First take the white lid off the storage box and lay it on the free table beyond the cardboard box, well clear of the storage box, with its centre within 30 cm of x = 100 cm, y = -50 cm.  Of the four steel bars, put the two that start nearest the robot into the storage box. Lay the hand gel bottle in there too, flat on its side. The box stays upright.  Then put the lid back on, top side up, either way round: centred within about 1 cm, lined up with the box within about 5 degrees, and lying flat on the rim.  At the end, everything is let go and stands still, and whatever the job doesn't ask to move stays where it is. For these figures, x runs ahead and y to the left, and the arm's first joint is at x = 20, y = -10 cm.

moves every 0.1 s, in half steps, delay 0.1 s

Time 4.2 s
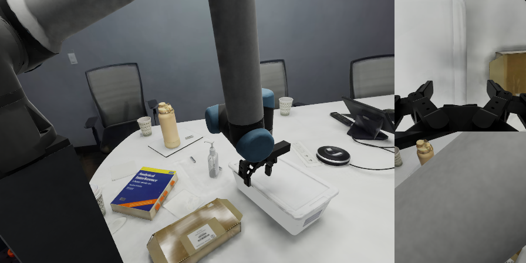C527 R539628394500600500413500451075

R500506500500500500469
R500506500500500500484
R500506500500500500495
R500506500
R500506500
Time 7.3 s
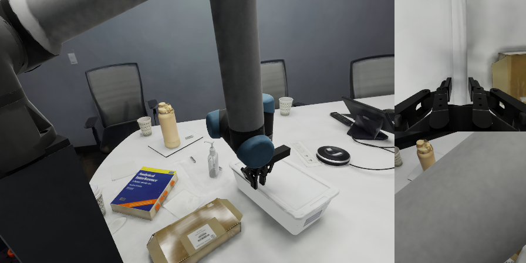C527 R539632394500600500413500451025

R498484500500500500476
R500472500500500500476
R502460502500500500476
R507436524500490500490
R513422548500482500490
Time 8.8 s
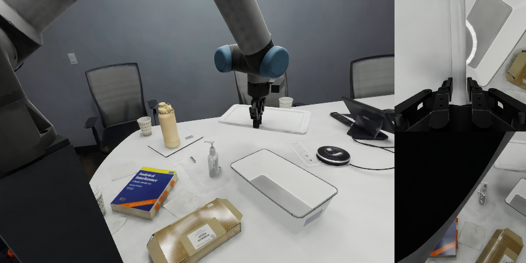C527 R549594437499600500452499412023

R511464543500484498490
R506478522500492498490
R503492505
R504492503
R504492503
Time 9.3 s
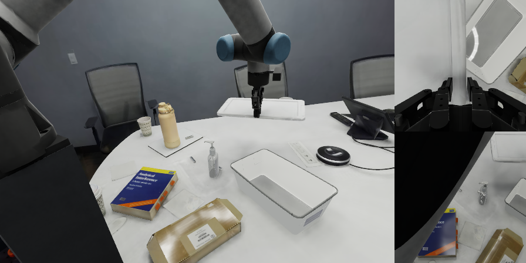C527 R550589444499600499461499408023

R502494502
R502494502
R502494502
R502494502
R502496502
R502496500
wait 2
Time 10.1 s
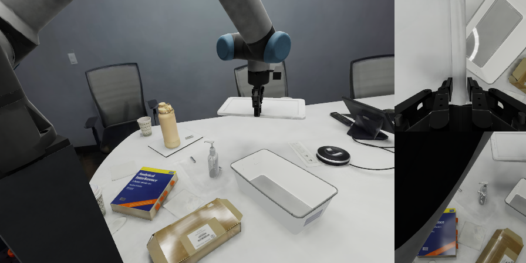C527 R551588445500600500461500408023

hold
R503506505
R513522515
R526546532
R537576549
R542602562
R541624570
R534640572
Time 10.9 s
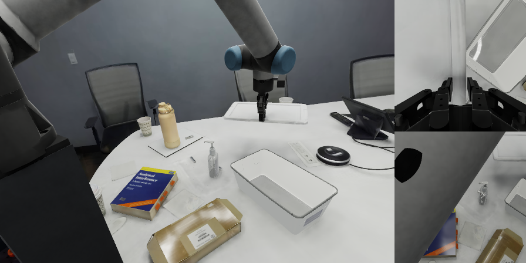C527 R559600454500600500461500408023

R524652570
R513660566
R500662557
R486658548
R476648538
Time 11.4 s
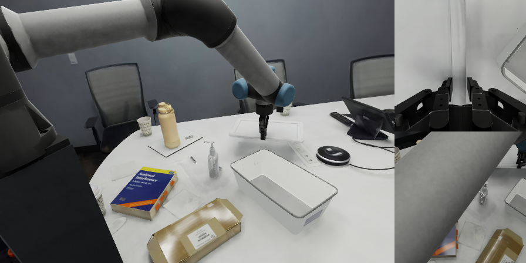C527 R564632470501600500461500408023

R470632528
R468612518
R469586510
R477558503
R484532499
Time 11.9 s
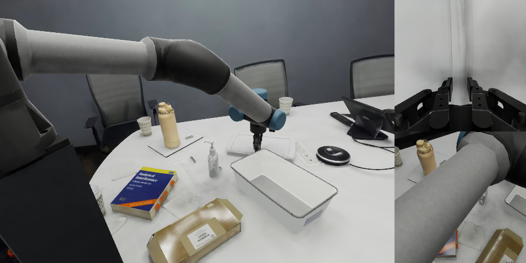C527 R560655476500600500461500408023

R491518496
R491512494
R495510497
R493510496
R496508497
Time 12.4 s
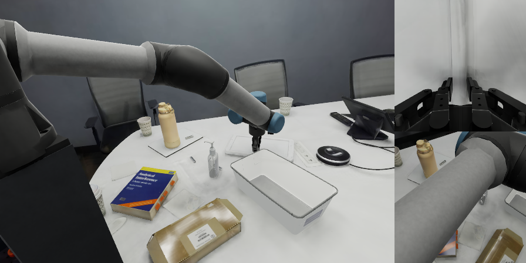C527 R559657476500600500461500408023

R493508496
R495508497
R495508497
R496506497
R495508495
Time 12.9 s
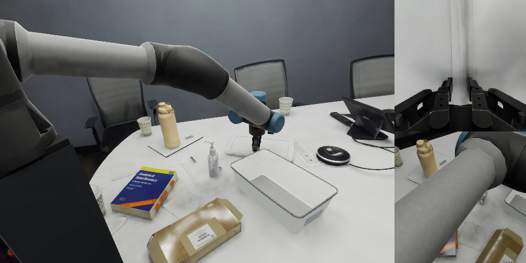C527 R559657476500600500461500408023

R495508495
R496506497
R496506497
R496506497
R496506497
R496506497
R496506497
R496506497
R496506497
R496506497
R496504497
R498504498
R498504498
hold
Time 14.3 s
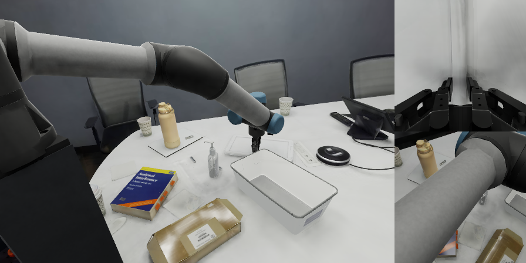C527 R558658476500600500461500408023

hold
hold
R498502500500500500514
R498502500500500500514
R498500500500500500514
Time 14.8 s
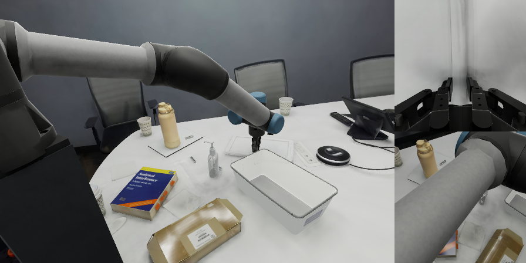C527 R558658476500600500461500408027

R500500500500500500507
R500488500
R502474500
R494450501500504500495
R489434504500506500495
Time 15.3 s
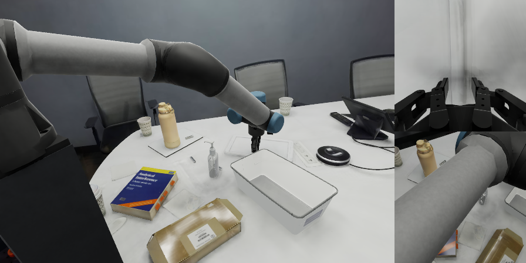C527 R558656475500600499461499408037

R463420509500516500500
R442418512502524498500
R423422515502532498500
R423428517502532498500
R435442517500528498500
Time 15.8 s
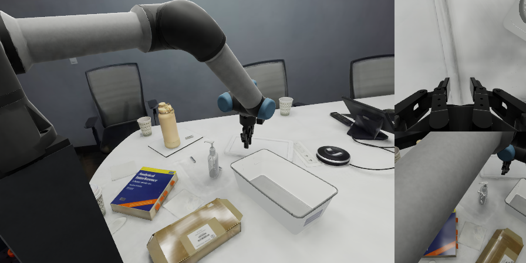C527 R546641476499600500447499415032

R446452513500522498500
R473472511500512498500
R489484506
R503492505
R502494502
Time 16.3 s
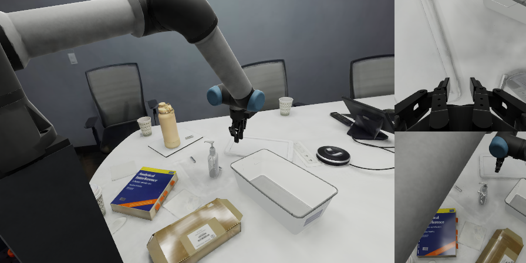C527 R537635478500600500437500423032

R501494504
R501494504
R501492504
R504492503
R502494502
R502496502
R502496502
R502496502
R502496502
R502496502
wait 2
R489502506500502500500
R450514516500510500500
R395530531500520500500
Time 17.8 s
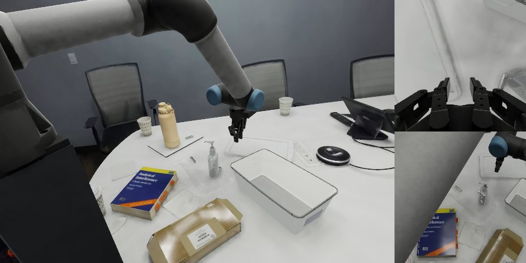C527 R536635479500600500436500423032

R345544537500530500500
R313550537500534500500
R295554525500536502500
R295552512500536502500
R314546500500534502500
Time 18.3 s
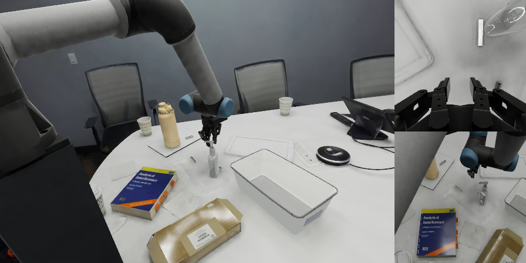C527 R500643486500600500420500440032

R351538491500528500500
R400528487498518500500
R451520488498508502500
R484514490
R494510491
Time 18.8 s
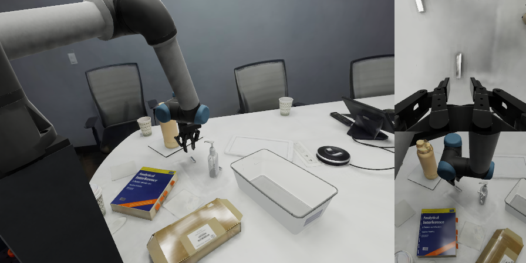C527 R476648487500600500411500454032

R496510491
R496510491
R497508493
R497508493
R497508493
R497506495
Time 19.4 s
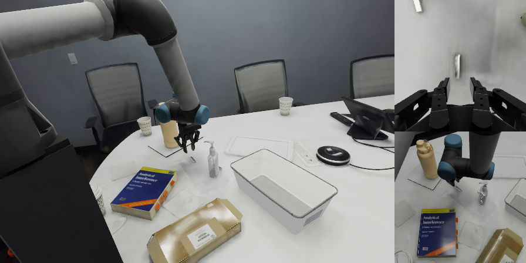C527 R475649486500600500411500454032

R498504498
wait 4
R503510496
R505516495500502500500
R507522495
R507518495
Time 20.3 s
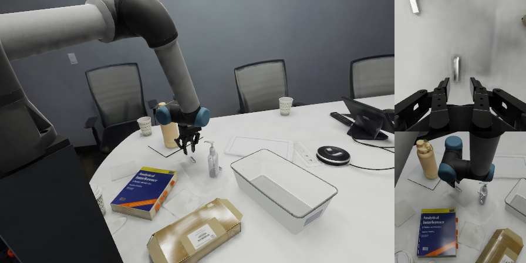C527 R476651485500600499411499454032

R507518497500502498500
R507514497
R506514499500504500500
R507512497
R507510497
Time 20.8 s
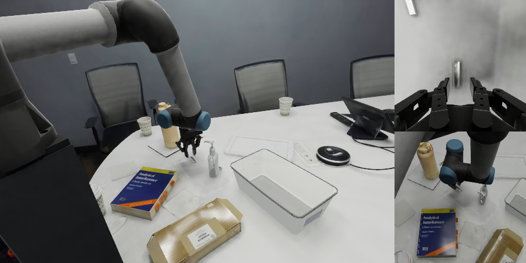C527 R477655484500600499410499456032

R505510497
R504508499
R504508501
R504506501502502498500
R504506501
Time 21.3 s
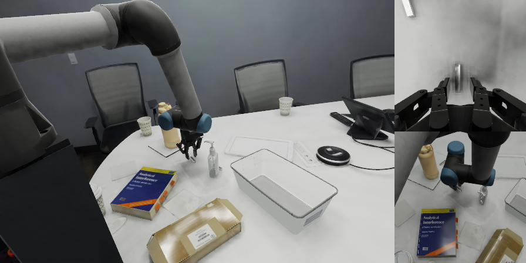C527 R477657483499600499410499456032

R504506499
R504506499
R502506498
R502504498
R502504498
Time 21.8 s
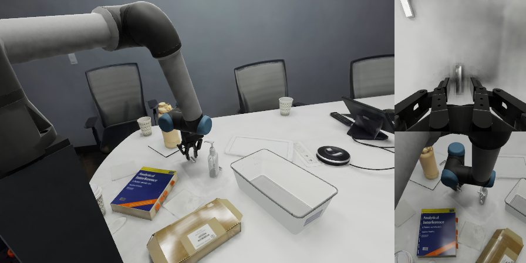C527 R478658483500600500410500457032

R504504499
R504506499
R504506499500502500500
R504506501
R504504501
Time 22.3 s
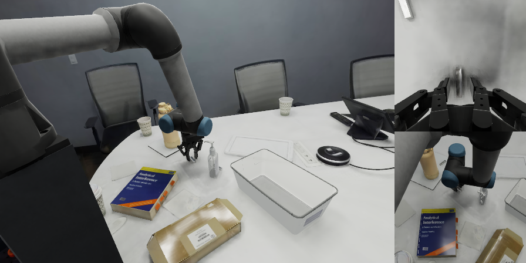C527 R478659483500600500409500458032

R502504500
hold
hold
hold
hold
R502498500500500500468
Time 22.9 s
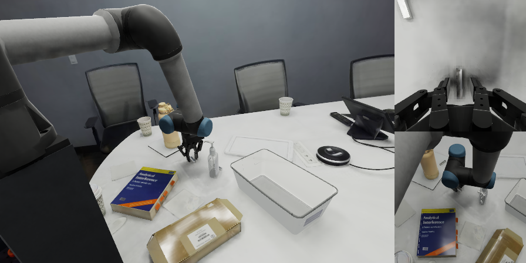C527 R478660483500600500409500458032

R502496500500500500468
R502496500500500500470
R500494500500500500485
R502492502500500500491
R502492502500500500491
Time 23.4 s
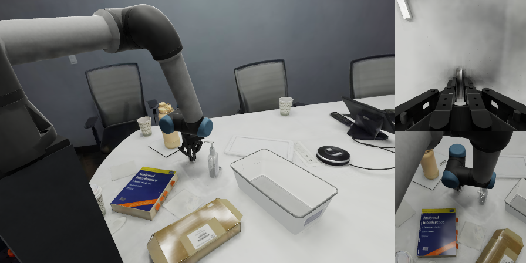C527 R478660482500600500409500458009

R502478502500500500491
R503462505
R503430505
R503410505
R503384505
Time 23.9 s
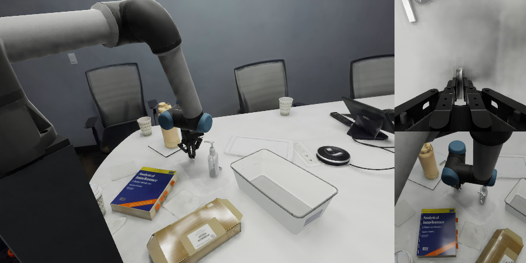C527 R478653482499600499409499458009

R503372505
R508364500
R511364494
R525372479
R536376465500498498491
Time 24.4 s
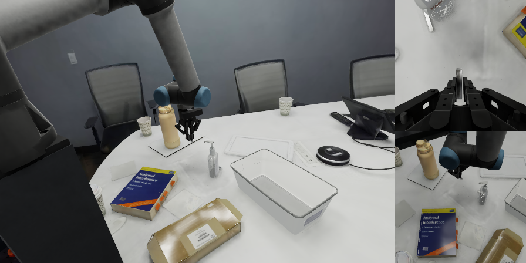C527 R479627481499600499409499458009

R552392445
R561402435500496500491
R568416426502496500491
R571418423502494500491
R571422423
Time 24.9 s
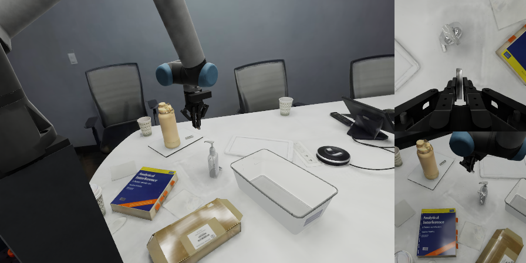C527 R491605468499600500410499456009

R571422423500494498491
R569424424
R569424424500494500491
R556436436
R548446447
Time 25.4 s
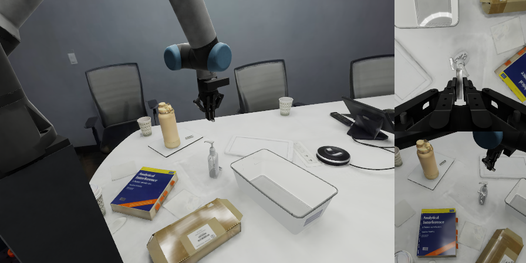C527 R507590451500600500412500453009

R525468470
R511482486
R498494500
R500494500
R500494500
R500494500
R500496500
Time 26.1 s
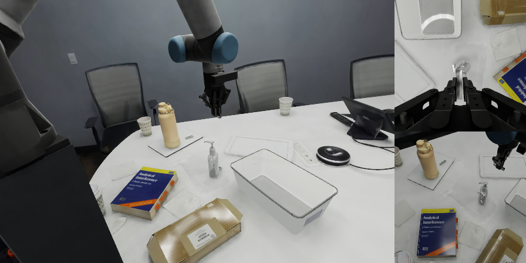C527 R511585446499600500412499452009

hold
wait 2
R520514494
R571554472
R641612433
R696672383500498500491
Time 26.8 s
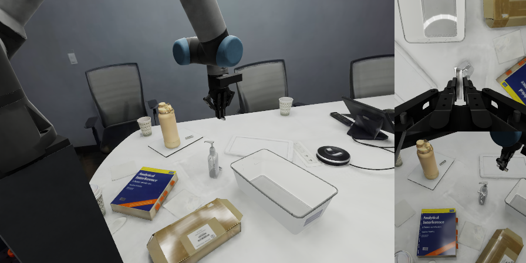C527 R518590443500600500412500452009

R640630409
R640654376
R640682339
R622666354
R591662347
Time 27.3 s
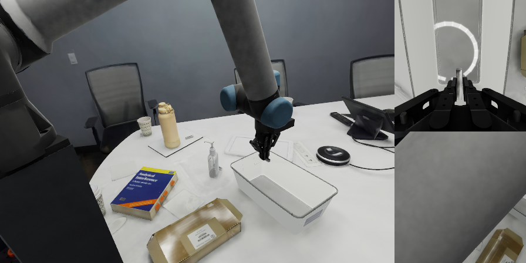C527 R554626414500600500413500451009

R568660342
R560642359
R529608392
R514570431
R510562441
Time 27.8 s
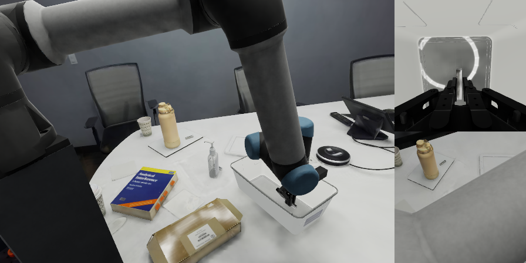C527 R567654386500600500413500451009

R499520484
R498506498
R498506500
R498506500
R496506499
R496506499
R496506499
R496506499
R496506499
R498504500
hold
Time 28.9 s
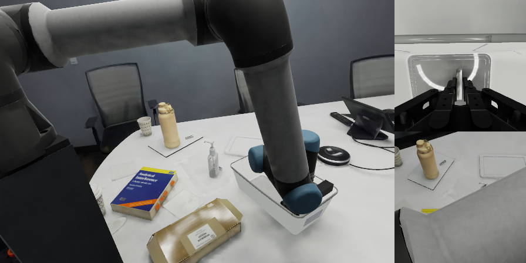C527 R568658382500600500413500451009

hold
hold
R500500500500500500517
R500500500500500500517
R500500500500500500517
R500500500500500500507
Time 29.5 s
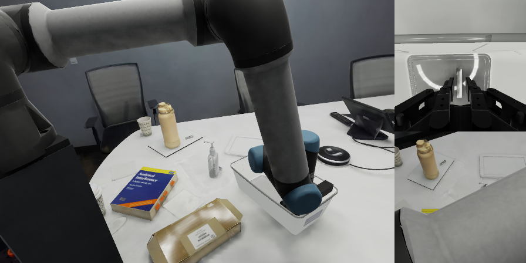C527 R567658382500600500413500451023

R500484500
R500468500
R495432505498498498500
R492406509497496495500
R474386527490492488540
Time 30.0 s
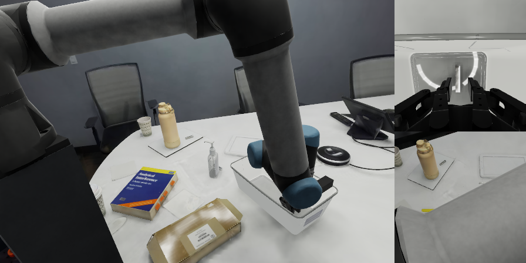C527 R566652382500600500413500451026

R460384543485488483540
R439396565479482475540
R432408572477478473540
R424418578476478470533
R424416578475478472521
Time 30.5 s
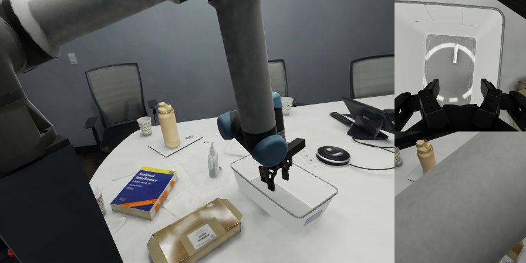C527 R554630393516598487420505440070

R424416578473478472509
R423416578473478472500
R423416578474478470500
R422416580476478470500
R422416580476478470500
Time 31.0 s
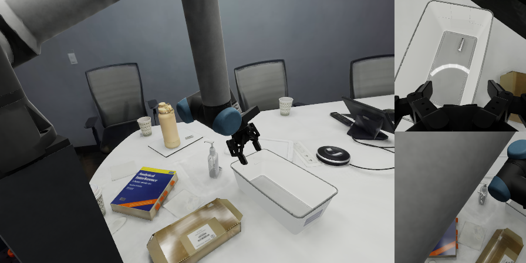C527 R537613410540587472433507426085

R420416579476478470500
R421416577476478470500
R420416579476476470500
R423418578475478472500
R423418578475478472500
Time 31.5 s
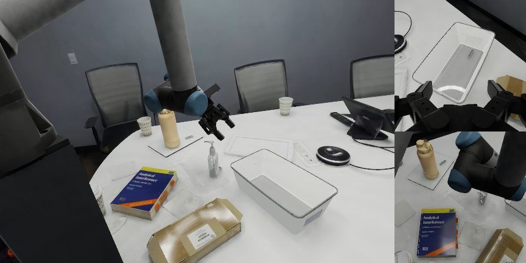C527 R519596427563569466448505415085

R435430566480482477500
R445440556484484480500
R471464533492492490500
R488480516497496495500
R501492504
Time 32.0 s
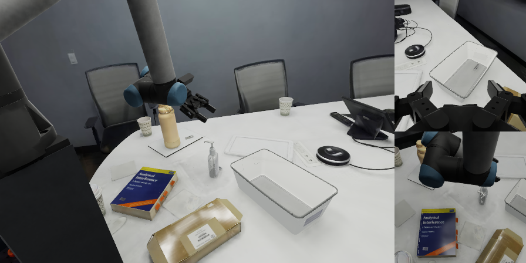C527 R507584439576555465459499409085

R501494504
R500494502
R500494502
R500494502
R502494502
R502494502
R500496502
hold
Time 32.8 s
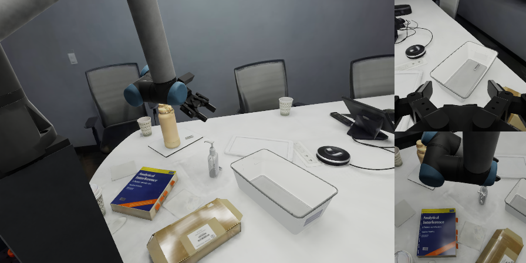C527 R507584439576555466459500409085

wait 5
R493520513
R477576544
R447648579
R419704593
R401720584
R404700560
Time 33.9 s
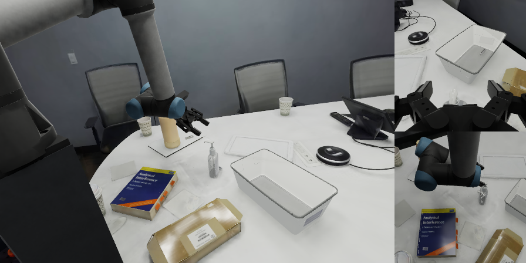C527 R497609452576555466459500409085

R430642532
R465570509
R490522498
R497506495
R498506498
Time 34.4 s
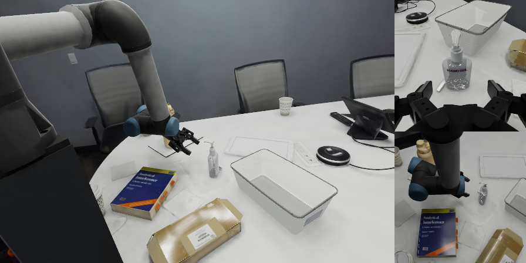C527 R486631459576555466459500409085

R498506498
R500506498
R498506498
R500504498
R498504498
R500504498
R500504498
R500504498
R501504496
R501504496
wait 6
R509506496
R518514493500498500500
R526518491500496500500
R528518494
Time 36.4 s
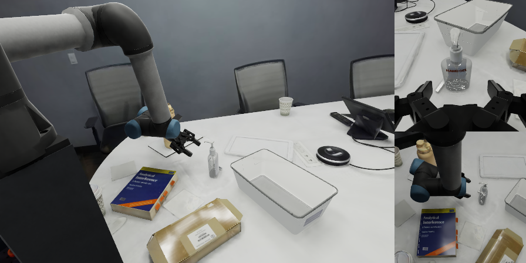C527 R488633458576555466460500408085

R522512494500496498500
R522514494
R522514492500496498500
R528518492500496500500
R528516494500494500500
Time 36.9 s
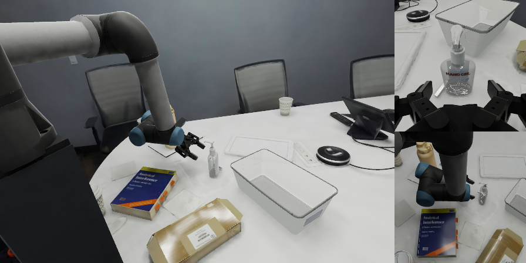C527 R493637456578554469462500407085

R524512495
R519512496
R518512493
R520514494
R517510495
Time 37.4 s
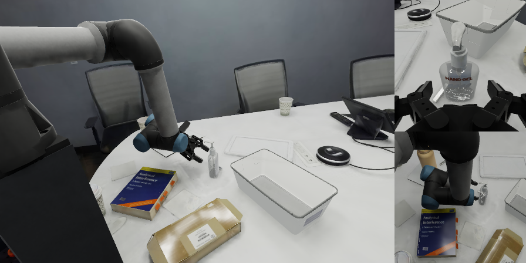C527 R498640454578555470464500407085

R517510497
R515508497
R513508497
R511506496
R511506498
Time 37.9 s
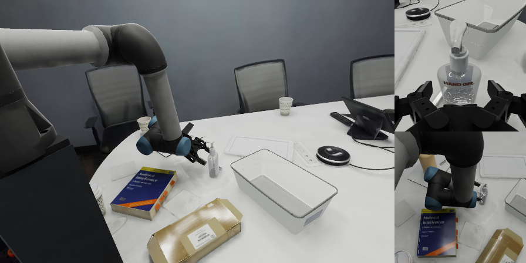C527 R501642453578555470464500407085

R511506498
R509506498
R509506498
R508504500
R508504500
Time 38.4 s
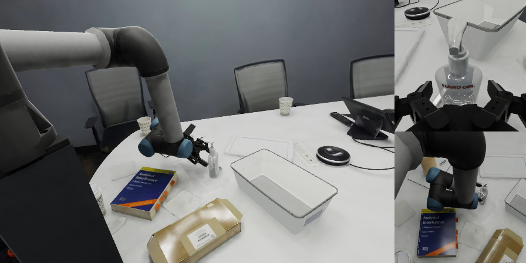C527 R503643452578555470464500407085

R506502499
R504504499
R504502501
R506504501
R506502499
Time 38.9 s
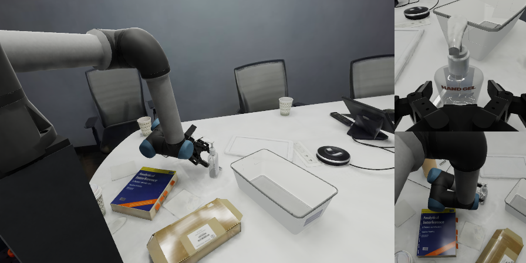C527 R504644452578555470464500407085

R506502499
R504502499
R504504499
R504504499
R506502499
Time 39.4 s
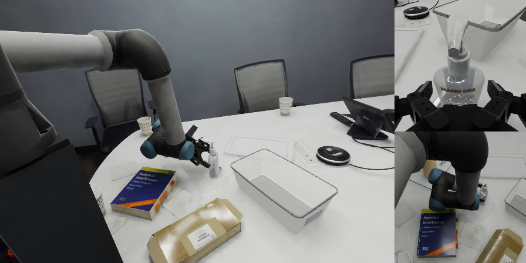C527 R505645452578555470464500407085

R506502501
hold
hold
hold
hold
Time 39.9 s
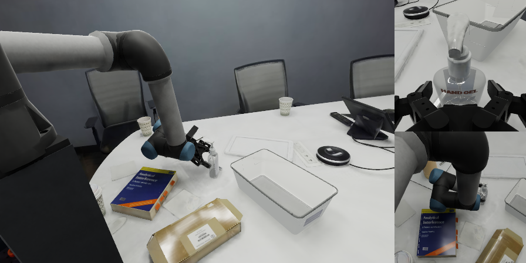C527 R506645452578554470464500407085

R500498500500500500460
R500498500500500500460
R500496500500500500460
R500494500500500500460
R500492502500500500460
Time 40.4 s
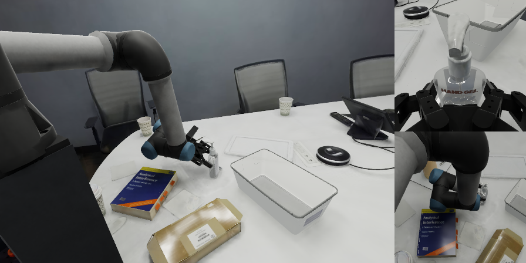C527 R505645451578554470464500407068

R502492502500500500460
R503476505
R501462504
R508430502502500500490
R513408497504502503490
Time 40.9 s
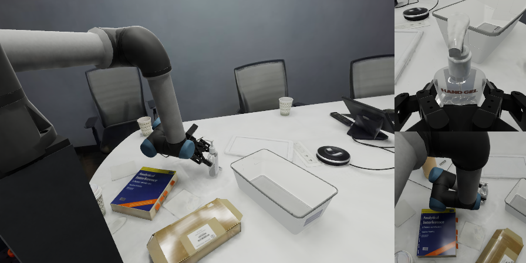C527 R505642451578555470464499407068

R535390481510504510490
R551388470517508518490
R573400454524512523490
R580410447527514526490
R588420441527514528490
